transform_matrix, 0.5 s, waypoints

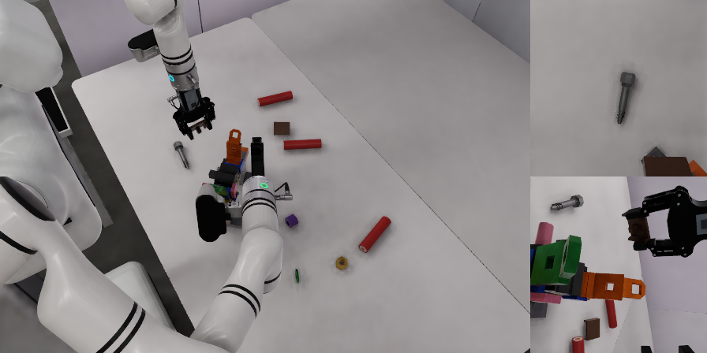R 395 -30 205, 45 82 -35, 17 31 93, 28. L 332 119 156, 5 -7 -100, 100 7 5, 41. Camera 115 -540 935, 29 50 -82, 86 -51 0
right matrix: -0.878 0.173 0.447 0.395 0.479 0.310 0.821 -0.030 0.004 0.935 -0.355 0.205; gripper: 0.028
left matrix: -0.062 0.997 0.055 0.332 0.995 0.066 -0.069 0.119 -0.072 0.050 -0.996 0.156; gripper: 0.041

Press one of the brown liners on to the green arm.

right matrix: -0.877 0.173 0.448 0.395 0.480 0.309 0.821 -0.030 0.004 0.935 -0.354 0.205; gripper: 0.027
left matrix: 0.483 0.871 -0.092 0.306 0.859 -0.492 -0.143 0.036 -0.170 -0.010 -0.985 0.156; gripper: 0.029
